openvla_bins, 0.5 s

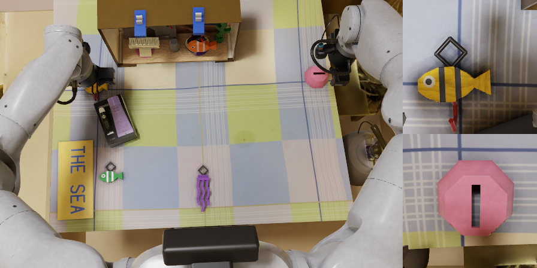R 355 -180 1111, 0 21 98, -1 -98 21, 81. L -287 -130 1102, 0 16 99, 100 -5 1, 80. Camera 1116, 0 -22 -98

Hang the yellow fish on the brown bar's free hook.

128 128 128 128 128 128 255 120 132 136 117 132 124 250
